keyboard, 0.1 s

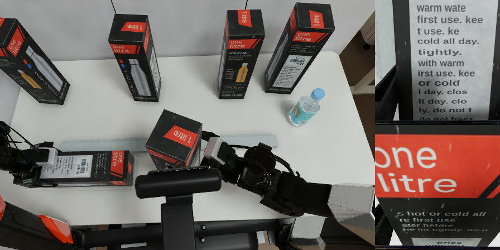R -26 553 185, -92 6 40, 40 0 92, 89. L -394 712 185, 46 89 4, 4 3 -100, 90. Camera 790, -2 91 41, 100 2 0

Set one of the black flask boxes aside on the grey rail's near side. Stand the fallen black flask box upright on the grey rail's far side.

R> f3 x15 L> f3 x16
